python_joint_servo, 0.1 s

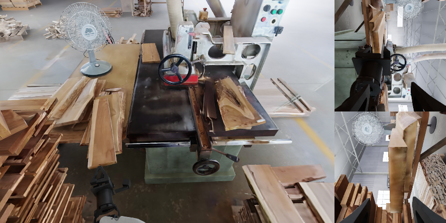R joints -11 4 53 73 -106 47 14, 577 205 73, 100 7 4, 4 1 -100, 51. L joints -49 38 -2 -124 118 -12 21, 356 279 120, 99 -17 0, 0 0 100, 51. Torso joints -164. Base. Head -16 42. Camera 171 40 725, 71 -21 -67, -28 -96 0
right.servo_j([-0.198, 0.069, 0.929, 1.271, -1.842, 0.825, 0.236])
right.gripper.move(0.051)
left.servo_j([-0.850, 0.655, -0.035, -2.163, 2.058, -0.211, 0.363])
left.gripper.move(0.051)
torso.move(-0.164)
base.move(0.000, 0.000, 0.000)
head.move(-0.282, 0.740)

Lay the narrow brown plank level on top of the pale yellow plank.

right.servo_j([-0.183, 0.045, 0.936, 1.301, -1.840, 0.827, 0.217])
right.gripper.move(0.052)
left.gripper.move(0.052)
head.move(-0.282, 0.742)
